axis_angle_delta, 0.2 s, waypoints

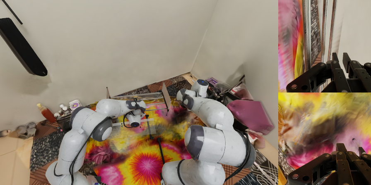R 470 -469 231, 8 0 -100, -1 100 0, 1. L 660 -61 142, 94 -5 -32, 33 8 94, 15. Camera -114 -43 1131, 66 -4 -75, -5 -100 1

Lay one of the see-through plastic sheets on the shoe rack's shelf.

right position: -0.3 3.3 -2.1; rotation: -0.15 0.62 -0.77 0.4; gripper: 0.0
left position: -3.1 -0.1 1.5; rotation: -0.05 -0.63 0.78 0.2; gripper: 1.5
